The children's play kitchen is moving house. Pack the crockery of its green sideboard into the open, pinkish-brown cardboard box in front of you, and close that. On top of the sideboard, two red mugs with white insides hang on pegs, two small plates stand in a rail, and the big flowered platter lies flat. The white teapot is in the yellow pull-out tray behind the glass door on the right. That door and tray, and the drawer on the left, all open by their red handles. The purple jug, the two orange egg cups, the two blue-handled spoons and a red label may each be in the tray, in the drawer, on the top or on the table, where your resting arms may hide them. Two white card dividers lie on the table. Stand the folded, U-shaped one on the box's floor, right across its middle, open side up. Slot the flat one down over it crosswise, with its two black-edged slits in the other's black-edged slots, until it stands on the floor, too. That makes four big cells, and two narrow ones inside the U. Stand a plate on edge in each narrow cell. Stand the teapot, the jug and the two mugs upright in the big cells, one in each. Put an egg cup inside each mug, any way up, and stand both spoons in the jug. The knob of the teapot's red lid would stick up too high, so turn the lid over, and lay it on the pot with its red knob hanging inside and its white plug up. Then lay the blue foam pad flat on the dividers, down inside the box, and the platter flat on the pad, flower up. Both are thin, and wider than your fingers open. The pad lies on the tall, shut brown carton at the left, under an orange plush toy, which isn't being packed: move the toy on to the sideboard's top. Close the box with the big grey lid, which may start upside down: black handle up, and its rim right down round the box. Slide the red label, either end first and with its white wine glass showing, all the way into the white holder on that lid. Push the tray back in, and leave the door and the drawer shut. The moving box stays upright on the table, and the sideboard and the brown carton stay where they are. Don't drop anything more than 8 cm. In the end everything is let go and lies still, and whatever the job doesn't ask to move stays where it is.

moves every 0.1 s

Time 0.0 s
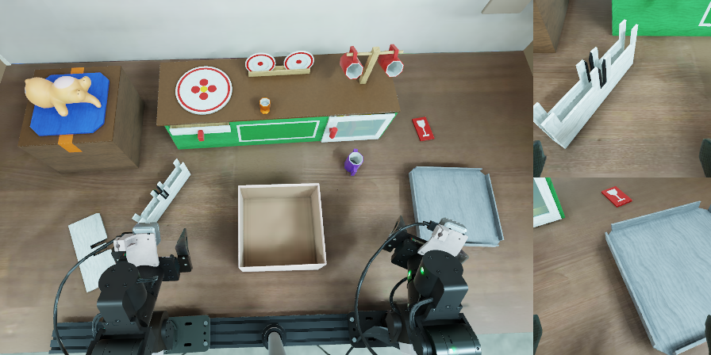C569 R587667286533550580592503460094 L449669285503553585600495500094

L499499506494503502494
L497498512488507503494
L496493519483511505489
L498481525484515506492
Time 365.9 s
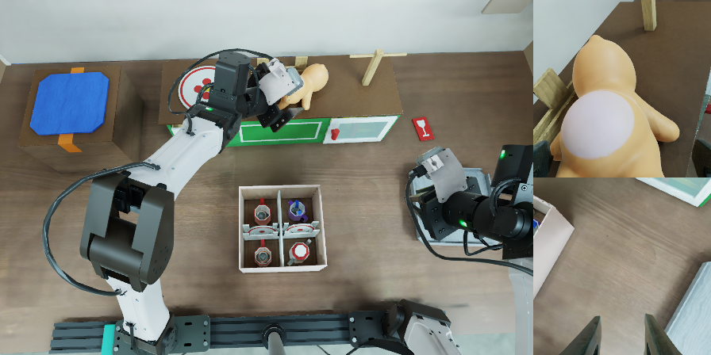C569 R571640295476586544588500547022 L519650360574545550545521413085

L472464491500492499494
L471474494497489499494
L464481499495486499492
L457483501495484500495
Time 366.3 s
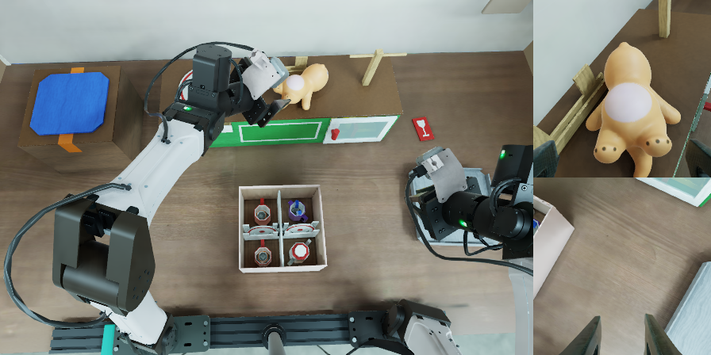C569 R571640295476586544588500547022 L509642358569546556554518418076

L455483502495484500500
L455484503496486499495
L454486503497487499495
L453489502497488499500
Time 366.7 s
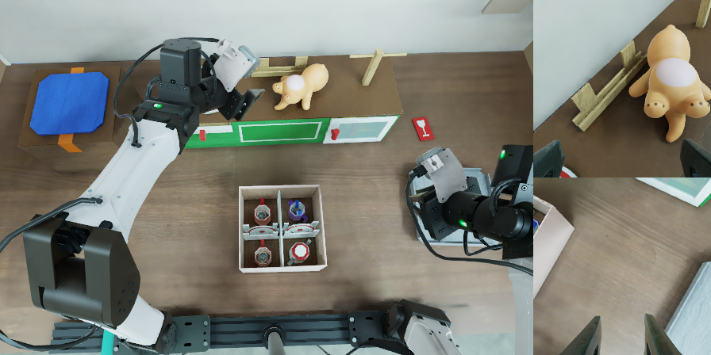C569 R571640295476586544588500547022 L494638359560549563566514426071

L465491501497491500500
L466491501498492500495
L464490502498492499495
L456486504499490499500
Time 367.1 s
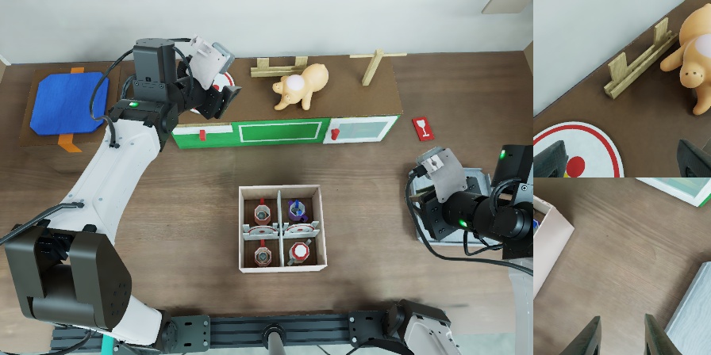C569 R571640295476586544588500547022 L482639360553554565573510432066

L466484503500493499500
L468482503501494499500
L467480505502494499500
L459477507502493499500
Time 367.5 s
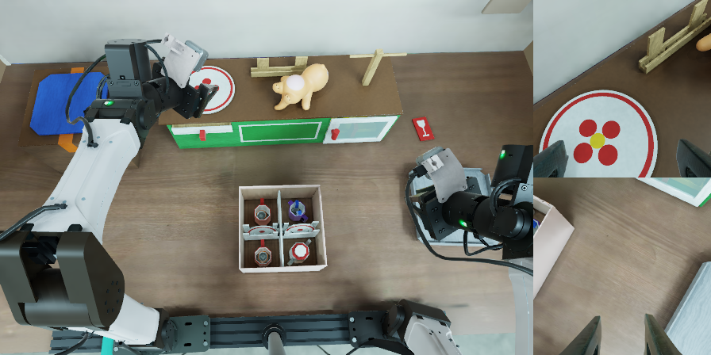C569 R571640295476586544588500547022 L469640360547557568579507440066

L469477506503495499500
L470479507503496499494
L468483506502496500494
L460485508501494500495
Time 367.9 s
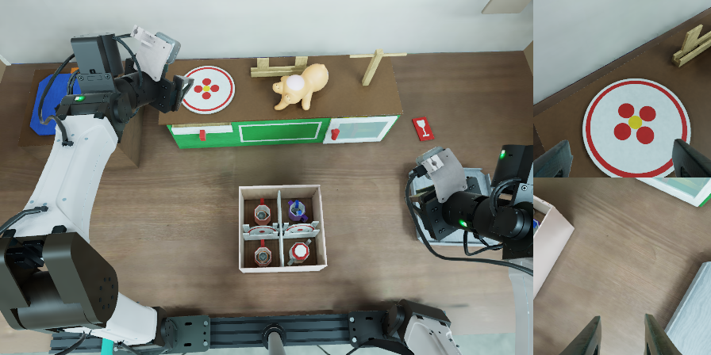C569 R571640295476586544588500547022 L457636362541557571584505447060

L469489508501496500500
L470494509500496500495
L467500510499496500500
L459502511498495500500
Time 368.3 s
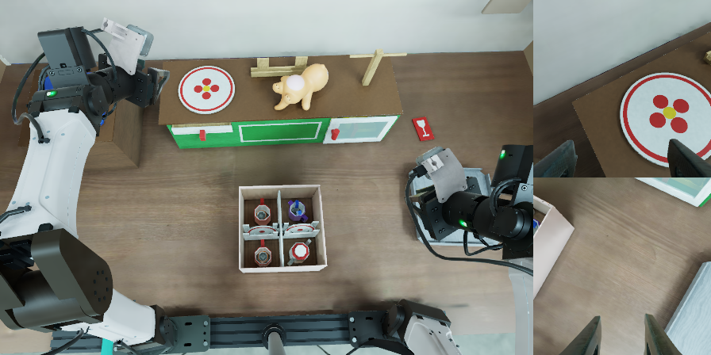C569 R571640295476586544588500547022 L445635363535558573589505454055

L467501510499496500500
L469500511499497500500
L467501511498496500500
L459502512498494500500
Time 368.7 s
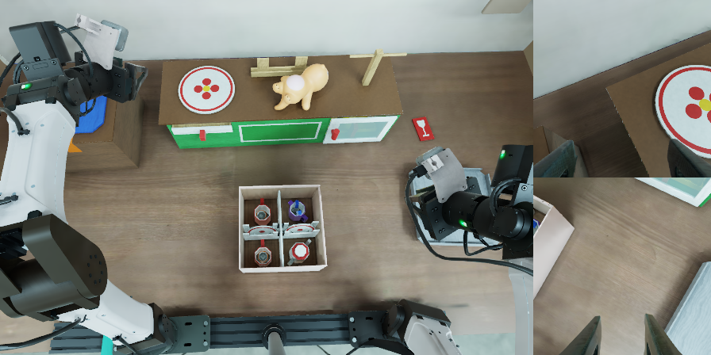C569 R571640295476586544588500547022 L436635365531560574591503460055

L466503510499496501500
L467504510499495501494
L464504511498494501494
L457506512497493501495
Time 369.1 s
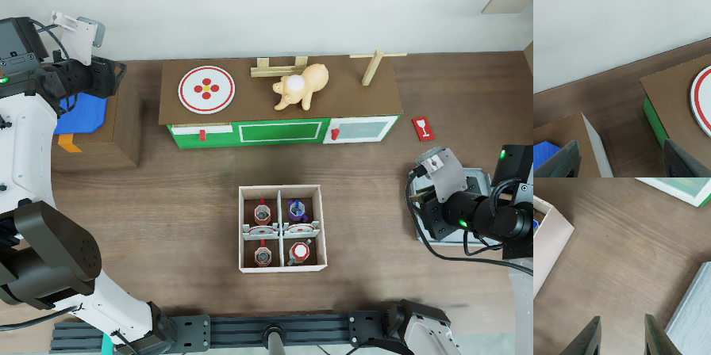C569 R571640295476586544588500547022 L423636367525562574595501468049

L464506511498494501500
L463508511498493501494
L462510512497491501495
L455511513496489501500
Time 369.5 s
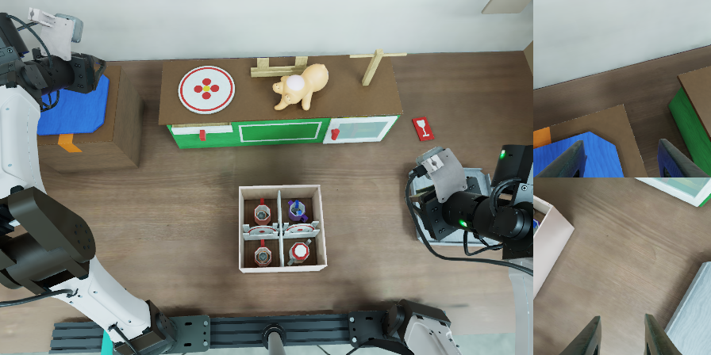C569 R571640295476586544588500547022 L411638370518564574597501475043

L463512510496491500500
L466514510496490500500
L469514511496489500500
L470515512496489500500
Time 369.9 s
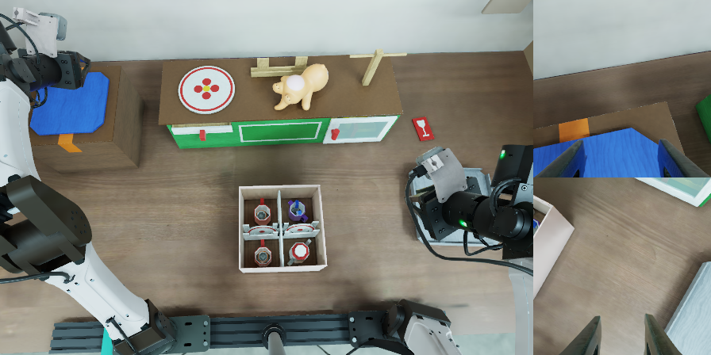C569 R571640295476586544588500547022 L402641373511567573599500485043

L471515510496489500500
L475514507497491500500
L481513507497491500500
L485512507497492500500
